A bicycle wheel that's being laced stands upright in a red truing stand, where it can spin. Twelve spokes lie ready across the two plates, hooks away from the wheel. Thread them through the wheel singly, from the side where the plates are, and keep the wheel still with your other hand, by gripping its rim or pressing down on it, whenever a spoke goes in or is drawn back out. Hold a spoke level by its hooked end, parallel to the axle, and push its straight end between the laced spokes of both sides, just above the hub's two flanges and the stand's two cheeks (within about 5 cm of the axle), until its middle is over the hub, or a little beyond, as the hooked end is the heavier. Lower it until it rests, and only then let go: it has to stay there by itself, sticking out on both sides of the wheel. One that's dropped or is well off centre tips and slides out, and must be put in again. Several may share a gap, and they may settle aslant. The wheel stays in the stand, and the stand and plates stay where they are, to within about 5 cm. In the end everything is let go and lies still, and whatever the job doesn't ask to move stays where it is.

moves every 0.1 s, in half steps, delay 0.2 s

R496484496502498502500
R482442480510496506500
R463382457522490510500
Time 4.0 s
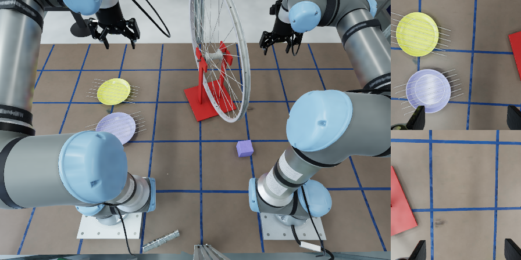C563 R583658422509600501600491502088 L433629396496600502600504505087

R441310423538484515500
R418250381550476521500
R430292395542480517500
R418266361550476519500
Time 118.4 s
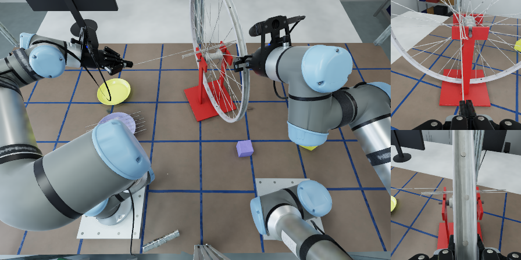C563 R534614370473565571594500535024 L439646395578554531537500407004

L544502517
L544502517
L546502517
L546500517
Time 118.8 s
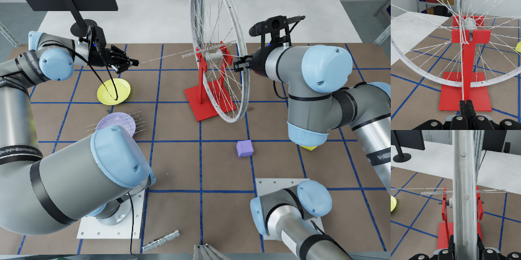C563 R534614370473565571594500535024 L444646397578554531537500407004

L548500517
L548500517
L548500517
L544500515
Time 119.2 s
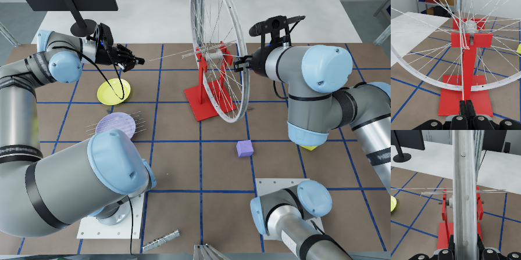C563 R534614370473565571594500535024 L450646399578554531537500407004

L544500517
L544502517
L544502517
L546502517
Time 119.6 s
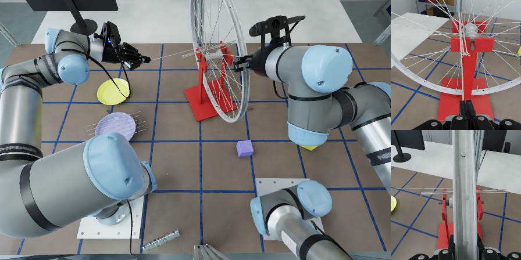C563 R534614370473565571594500535024 L455646401578554531537500407004

L546500517
L548500517
L548500517
L544500517
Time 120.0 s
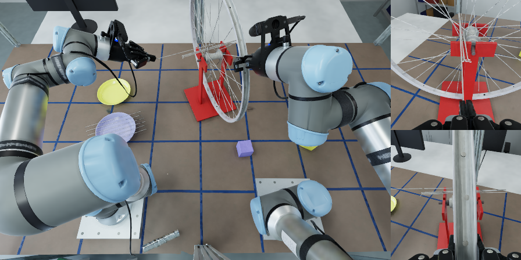C563 R534614370473565571594500535024 L461646404578554532537500407004

L544502517
L544502517
L546502517
L546502517
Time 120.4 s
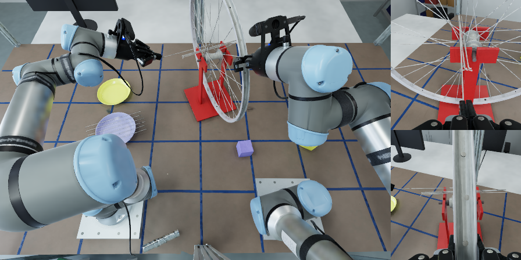C563 R534614370473565571594500535024 L466646406578554531537500407004

L548500517
L548500517
L548498519
L542498517
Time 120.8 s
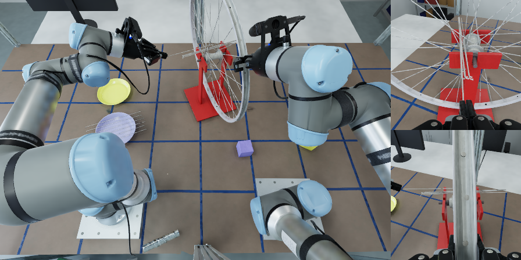C563 R534614370473565571594500535024 L472646408578554531537500407004

L542500517
L542500517
L542500517
L542500517
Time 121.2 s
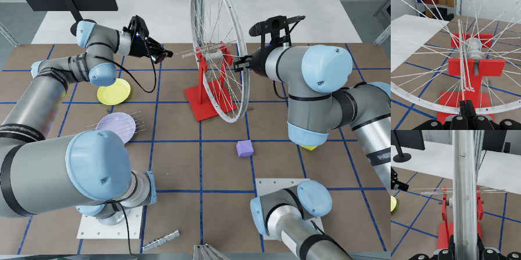C563 R534614370473565571594500535024 L476646409578554531537500407004

L540498515
L536498515
L534498513
L530500512
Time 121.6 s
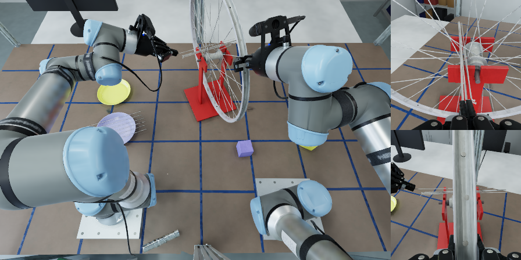C563 R534614370473565571594500535024 L481646412578554531537500407004

L528500512
L524500510
L522500510
L520500510
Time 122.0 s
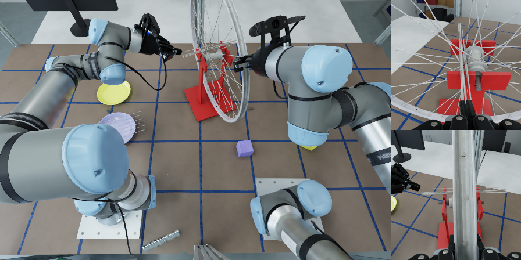C563 R534614370473565571594500535024 L484646413578554531537500407004

L518500508
L516500506
L514502506
L512502504
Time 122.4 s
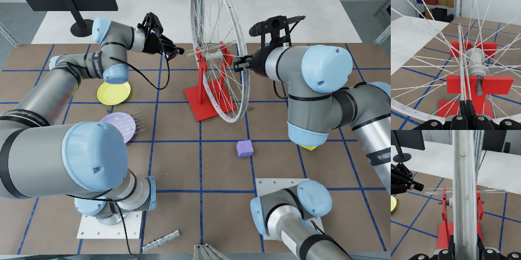C563 R534614370473565571594500535024 L486646413578554531537500407004

L512504504
L512504504
L510504504
L510504504
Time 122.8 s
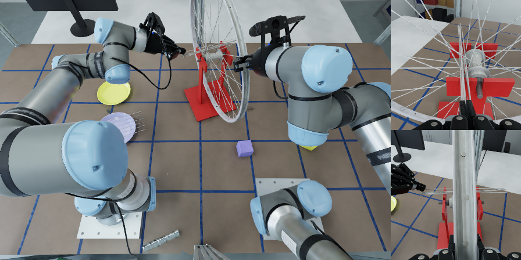C563 R534614370473565571594500535024 L488646414578554531537500407004

L510504504
L510502504
L510502504
L510502504
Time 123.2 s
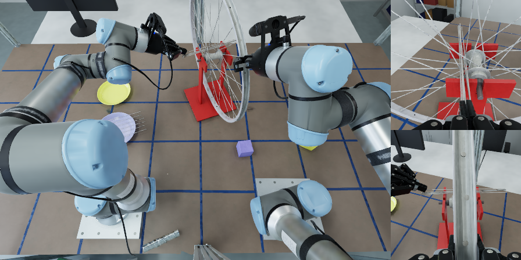C563 R534614370473565571594500535024 L489647414578554531537500407004

L508502504
L506504504500500502496
L506506502498500504496
L504506502
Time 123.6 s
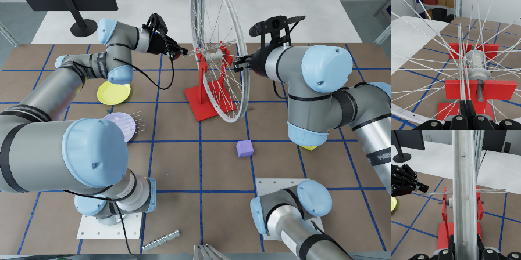C563 R534614370473565571594500535024 L489647414578554531537500407004

L504506502498500506496
L504506502
L504504502
L502502502
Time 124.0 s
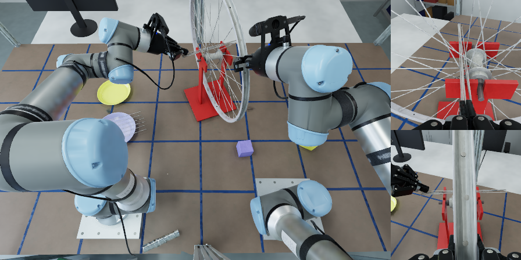C563 R534614370473565571594500535024 L490648415577556531538500407004

hold
hold
hold
hold
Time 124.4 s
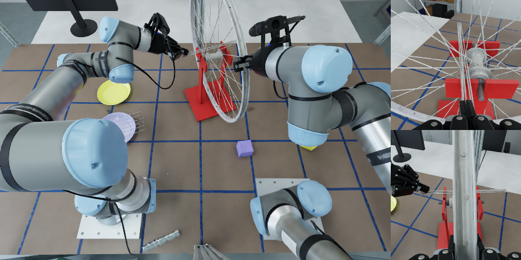C563 R534614370473565571594500535024 L490648415576557531538500407004

L502500500500502500514
L500500500500500500509
L500488500500500500509
L500476500500500500509
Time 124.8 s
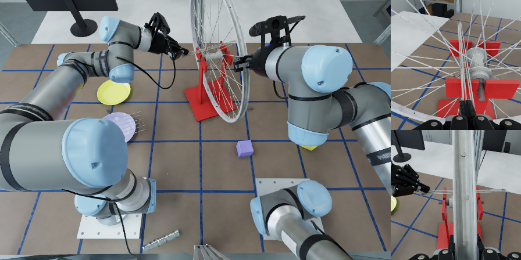C563 R534614370473565571594500535024 L490648415576557531537500407004

L500464500
L500454498
L500450498
L500458498
